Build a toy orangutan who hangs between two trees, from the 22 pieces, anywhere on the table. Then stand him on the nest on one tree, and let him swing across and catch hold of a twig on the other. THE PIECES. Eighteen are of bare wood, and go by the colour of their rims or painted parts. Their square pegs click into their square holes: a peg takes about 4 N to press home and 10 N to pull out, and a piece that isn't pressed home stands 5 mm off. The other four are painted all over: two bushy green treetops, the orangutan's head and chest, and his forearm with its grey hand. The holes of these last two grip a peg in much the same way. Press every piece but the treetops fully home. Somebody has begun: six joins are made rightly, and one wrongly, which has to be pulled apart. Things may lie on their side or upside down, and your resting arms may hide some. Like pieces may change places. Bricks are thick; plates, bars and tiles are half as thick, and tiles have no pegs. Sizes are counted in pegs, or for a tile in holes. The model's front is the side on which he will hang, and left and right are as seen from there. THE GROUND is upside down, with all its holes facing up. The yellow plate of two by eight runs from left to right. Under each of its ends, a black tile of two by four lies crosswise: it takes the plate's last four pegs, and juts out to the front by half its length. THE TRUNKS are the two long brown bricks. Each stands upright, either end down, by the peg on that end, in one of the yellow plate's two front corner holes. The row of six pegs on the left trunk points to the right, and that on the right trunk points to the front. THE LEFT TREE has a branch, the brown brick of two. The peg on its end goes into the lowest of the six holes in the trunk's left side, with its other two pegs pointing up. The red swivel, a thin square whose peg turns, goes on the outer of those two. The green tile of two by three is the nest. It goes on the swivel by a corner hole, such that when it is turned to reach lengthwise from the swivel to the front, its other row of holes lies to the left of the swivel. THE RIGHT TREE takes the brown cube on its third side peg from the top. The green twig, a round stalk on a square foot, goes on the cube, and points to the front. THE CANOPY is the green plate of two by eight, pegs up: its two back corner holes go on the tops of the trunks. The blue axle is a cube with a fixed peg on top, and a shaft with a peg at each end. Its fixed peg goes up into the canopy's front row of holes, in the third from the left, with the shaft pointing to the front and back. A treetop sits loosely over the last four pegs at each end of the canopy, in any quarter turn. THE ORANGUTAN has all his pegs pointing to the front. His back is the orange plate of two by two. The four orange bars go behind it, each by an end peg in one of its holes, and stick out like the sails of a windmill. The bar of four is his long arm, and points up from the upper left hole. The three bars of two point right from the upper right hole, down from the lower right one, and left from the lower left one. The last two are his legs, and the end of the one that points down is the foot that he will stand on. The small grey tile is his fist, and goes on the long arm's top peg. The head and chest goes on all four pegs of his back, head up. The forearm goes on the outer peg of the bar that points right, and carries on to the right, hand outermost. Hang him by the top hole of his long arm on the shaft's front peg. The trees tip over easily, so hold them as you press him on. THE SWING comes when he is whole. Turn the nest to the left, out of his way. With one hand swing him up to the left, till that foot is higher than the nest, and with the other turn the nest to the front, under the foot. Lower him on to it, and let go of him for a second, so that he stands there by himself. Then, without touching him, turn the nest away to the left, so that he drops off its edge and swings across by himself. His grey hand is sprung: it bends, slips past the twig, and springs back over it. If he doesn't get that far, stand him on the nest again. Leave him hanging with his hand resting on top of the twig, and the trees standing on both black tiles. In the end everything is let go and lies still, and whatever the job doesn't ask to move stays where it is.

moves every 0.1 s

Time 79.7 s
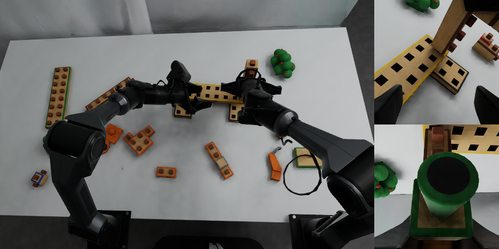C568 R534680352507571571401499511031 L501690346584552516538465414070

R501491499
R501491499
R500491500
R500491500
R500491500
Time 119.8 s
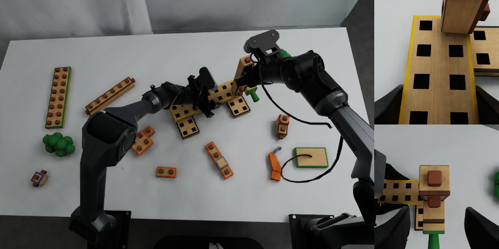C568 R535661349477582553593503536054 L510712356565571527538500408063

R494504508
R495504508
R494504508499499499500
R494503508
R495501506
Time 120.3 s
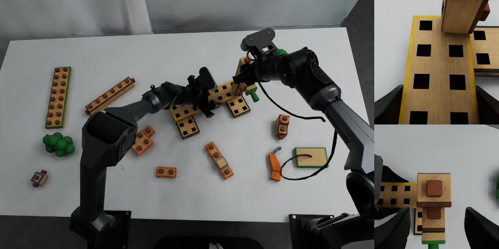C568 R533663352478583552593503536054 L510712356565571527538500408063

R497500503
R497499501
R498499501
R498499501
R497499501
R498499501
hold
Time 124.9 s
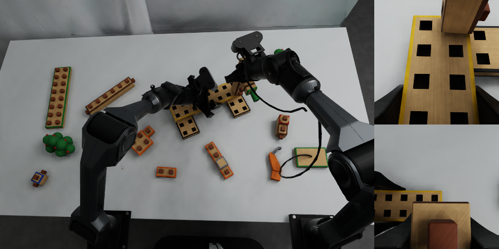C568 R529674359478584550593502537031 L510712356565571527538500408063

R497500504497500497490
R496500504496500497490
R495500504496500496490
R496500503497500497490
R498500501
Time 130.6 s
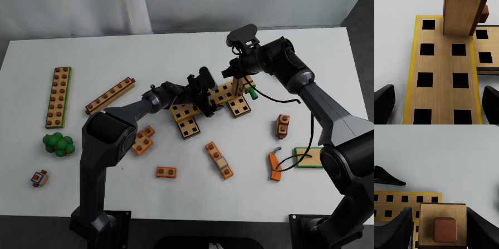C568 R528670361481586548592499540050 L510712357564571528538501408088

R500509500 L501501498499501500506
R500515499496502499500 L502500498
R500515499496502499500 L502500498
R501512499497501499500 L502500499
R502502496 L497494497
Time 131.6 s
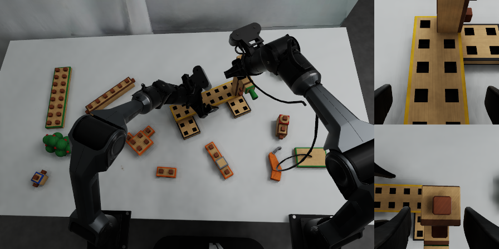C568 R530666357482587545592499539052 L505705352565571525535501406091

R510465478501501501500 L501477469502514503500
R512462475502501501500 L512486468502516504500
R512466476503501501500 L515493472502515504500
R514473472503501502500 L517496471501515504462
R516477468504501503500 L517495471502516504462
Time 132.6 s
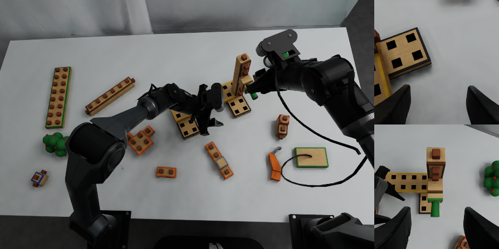C568 R539645335477579556593501537052 L513701332562578502497505400054

R513488476506501503500 L510493482503511503500
R514491476507501504500 L508493482503511503500
R516494471508502504500 L508493481503512504500
R519494464509502505500 L509494477504514505500
R514494474507501503500 L507494483503510504500
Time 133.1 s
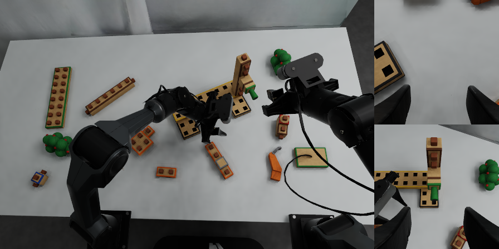C568 R545641322474572564593501536052 L516701323557582494479507402054

R513498474507501504500 L506494483503510504500
R515502470508502504500 L505494482503511504500
R518504464510502505500 L505494478504513505500
R513502475507502504500 L504494484503510504500
R512507476508501503500 L503494485504510504500
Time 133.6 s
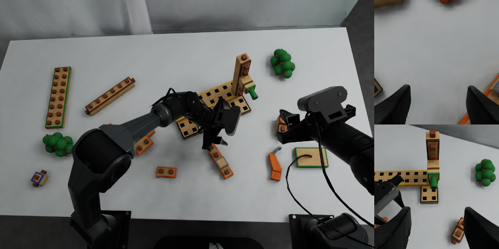C568 R550642310471563572594503535052 L518701316550586487464507407054

R513513473508502504500 L503494484504511505500
R516518467509502505500 L503495480504513506500
R512512478507501503500 L502495485503510505500
R510515480508501503500 L501495486504510505500
R510520478510501504500 L500494486505510505500
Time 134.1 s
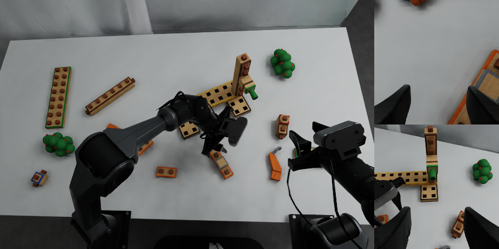C568 R555647298469552580594505534052 L518702309540590484450507414054

R511526474511501504500 L500494484505512506500
R509520481509501503500 L500494488504509504500
R505509491505501501500 L498494486505512507500
R502502498 L497494482507515509500
L495493480509518511500
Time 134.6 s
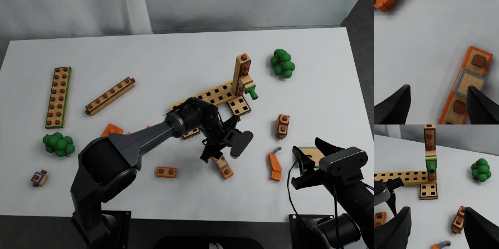C568 R558653292468544584594505533052 L517701303527595483434506425054

L494493481510518512500
L495493488507512508500
L495492491507511508500
L495491493508510507500
L495491493508510507500
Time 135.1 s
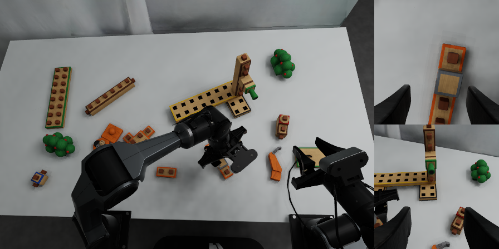C568 R558653292468544584594505533052 L514700297511599489420502440054

L497492496506507504500
L498496497506507504500
L498499498507507505500
L497500497508508506500
L497501497508508506500
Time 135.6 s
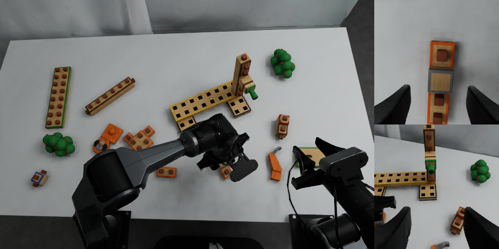C568 R558653293468544584594504533052 L513700296503600496414500449054

L498501498505505504500
L499500499503503502500
hold
hold
hold
L500509499
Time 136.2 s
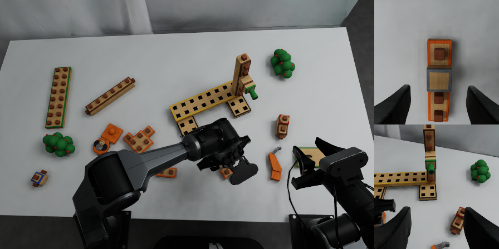C568 R558653293468544584594504533052 L512700295500600500412500452054

L500516500
L500521500
L501517500
L501515500
L501514500
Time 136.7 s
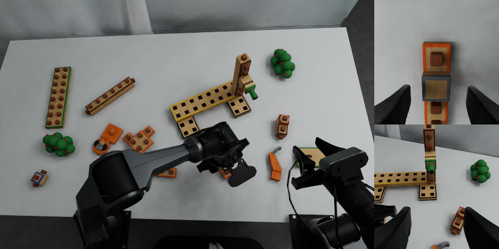C568 R558653293468544584594504533052 L512705295499600499412499452054

L501514501
L501514500
L501513500
L501513500
L500512500
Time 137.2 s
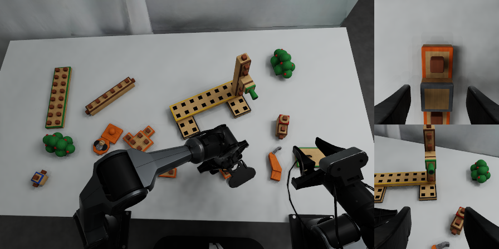C568 R558653293468544584594504533052 L512709295499600499412499452054

L500509500
L500506500
L500504500
L500504500
L500504500
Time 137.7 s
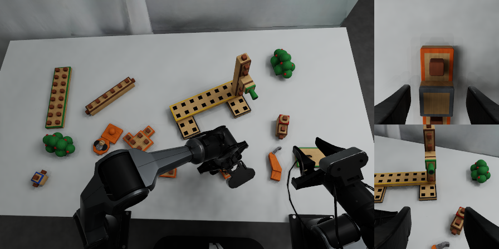C568 R558653293468544584594504533052 L512711295500600500412499452054

L500503500
hold
hold
hold
hold
L500500500500500500460
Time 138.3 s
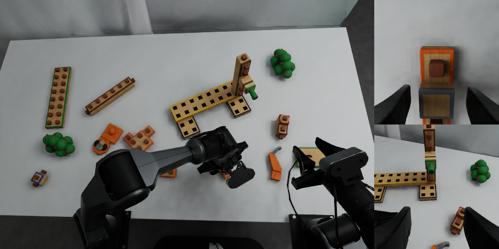C568 R558653293468544584594504533052 L512712295500600500412499452047

L500499500500500500460
L500500500500500500461
L500500500500500500471
L500500500500500500471
L500500500500500500471
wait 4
L500486500500498500490
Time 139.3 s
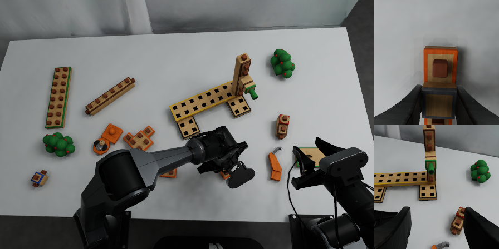C568 R558653293468544584594504533052 L512711295500600500412500452030

L499472500500496500490
L499470500500488500490
L499471500500482499490
L499480500500477499490
L499486500499476499490
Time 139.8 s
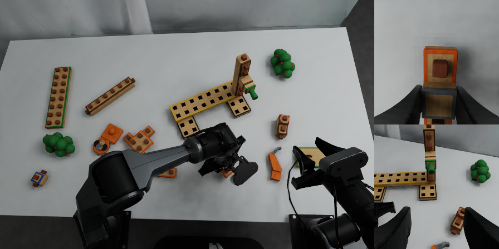C568 R558653293468544584594504533052 L511705295498600499424498435030

L499489501500475499490
L499490501500475498490
L499490501500475498490
L498491501500475499490
L498492500500475499490
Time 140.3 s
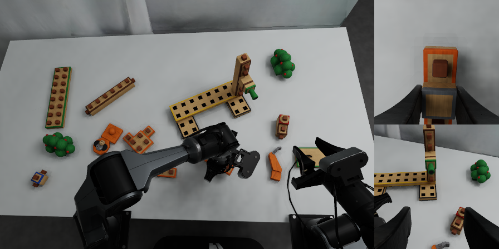C568 R558653293468544584594504533052 L511705295499600498451498413030

L497492500500475499490
L496492500500475499490
L496492500500475499490
L497493500500475499490
L497493500500475499490
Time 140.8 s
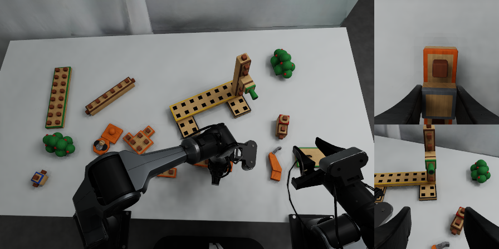C568 R558653293468544584594504533052 L509704294499600497484497401030

L497493500500475499490
L497492500500475499490
L497492500500474499490
L497492500500474499490
L496493499500475500490
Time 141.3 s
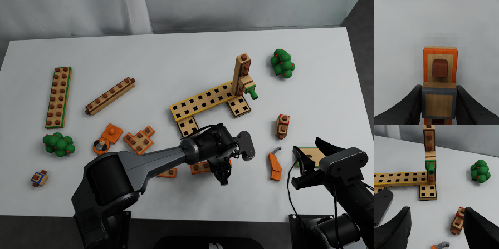C568 R558653293468544584594504533052 L508704294500600497520497402030

L496493499500475500490
L496493499500475500490
L496493499500475499490
L496492499500475499490
L497492499500475499490
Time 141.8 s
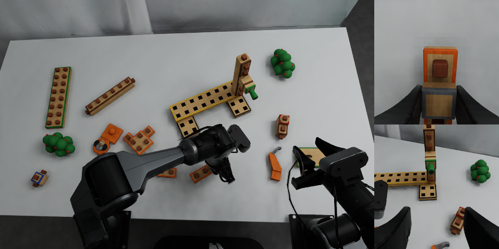C568 R558653293468544584594504533052 L507704294500600497553497415030

L497492500500475499490
L497493499500475499490
L496493499500475500490
L496493499500474500490
L496493499501474500490
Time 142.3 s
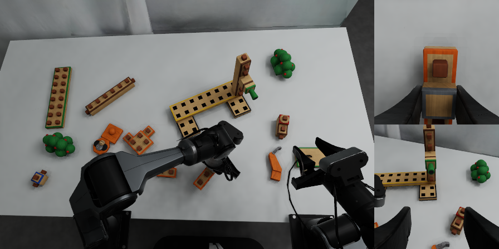C568 R558653293468544584594504533052 L506704293500600497579498439030

L496493499501475499490
L496493499501475499490
L497493499501475499490
L498493500501475499490
L498493500501475499490
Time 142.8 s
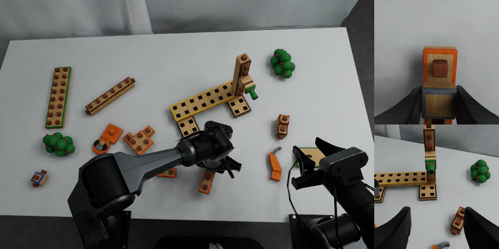C568 R558653293468544584594504533052 L504704292500600498595499470030

L497493499501475499490
L497493499501475499490
L497493499501475499490
L498493499501475500490
L498493500501475500490
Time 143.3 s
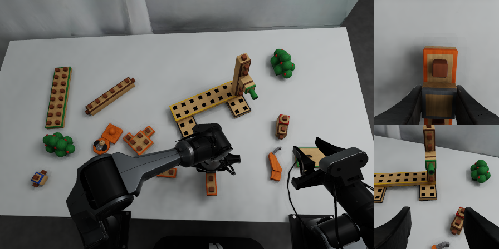C568 R558653293468544584594504533052 L503704292500600498600500505030

L497493499501475500490
L497493499501475500490
L496493499501475500490
L497498499501481500490
L497502499501487500490
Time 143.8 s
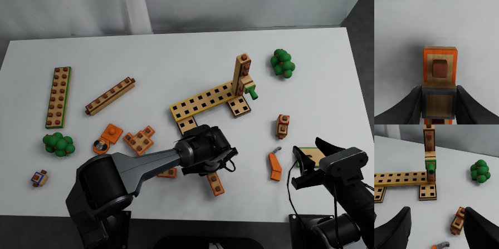C568 R558653293468544584594504533052 L502704291499600499593502537030

L498504500501492499490
L500505501501494499490
L501506502501495499490
L501506502501495499490
L500508501501495500490
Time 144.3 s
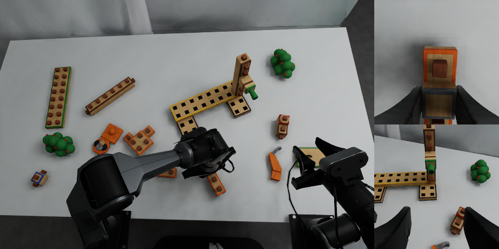C568 R558653293468544584594504533052 L502707291499600500589501545030

L499506501501496500490
L500503501
hold
hold
hold
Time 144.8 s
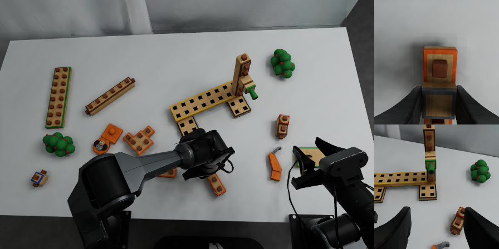C568 R558653293468544584594504533052 L501708291499600500588501547030

hold
R498503499500497496500
R497506499501494492500
R495511498502490486500
R493515497502487482500
R492516497503485480500
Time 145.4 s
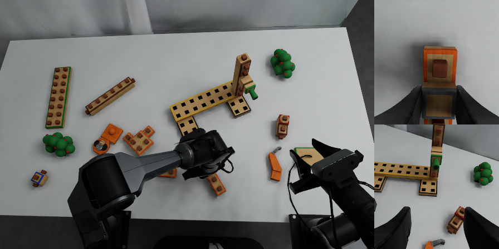C568 R556656292465546582590492543052 L501708291499600500588501547030

R492517498503485479500
R492517498503484479500
R492516497504484479500
R493516497505484479500
R493516497505484480500
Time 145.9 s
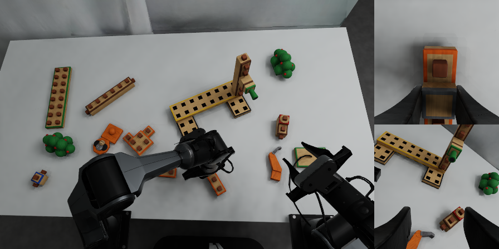C568 R553662290462552576573467559052 L501708291499600500588501547030

R493515497505484480500
R493515496505483480500
R493515496506483480500
R493515496506483481500
R493515496506483481500
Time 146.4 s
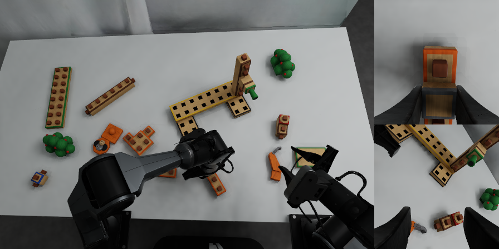C568 R550668288459557571547446570052 L501708291499600500588501547030

R494514495506483481500
R494513495507483481500
R494513495507483482500
R495514495507483482500
R495514495507483482500
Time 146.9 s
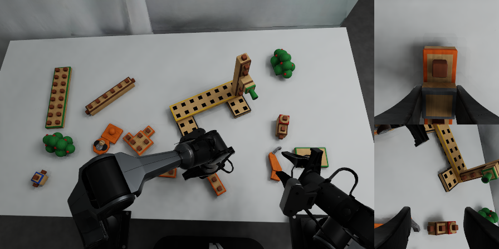C568 R548673286456560567516432572052 L501708291499600500588501547030

R495514495507482481500
R494512496507482481500
R492510498507482481500
R490508499506483482500
R487506500505483482500
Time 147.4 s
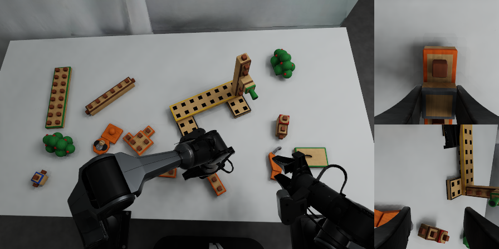C568 R545677285457566561481427566052 L501708291499600500588501547030

R485504502505483482500
R483500503506482482500
R481499503506482483500
R481499503507482484500
R480499502507482485500
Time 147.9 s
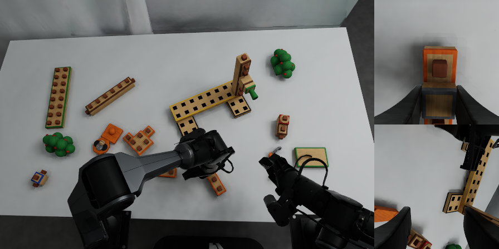C568 R539680285460573555449432553052 L501708291499600500588501547030

R480500502507482484500
R479501502507482484500
R479503501506482484500
R480505500506481484500
R479506499506481484500
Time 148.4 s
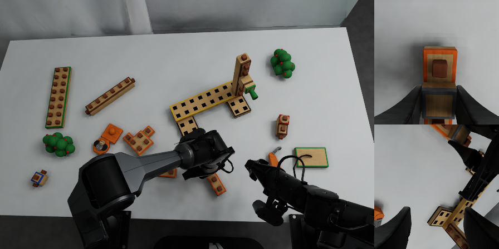C568 R532682285464579550424444533052 L501708291499600500588501547030

R478506499507481485500
R478506499507481485500
R478507498507480485500
R478508497507480485500
R477509496507480486500
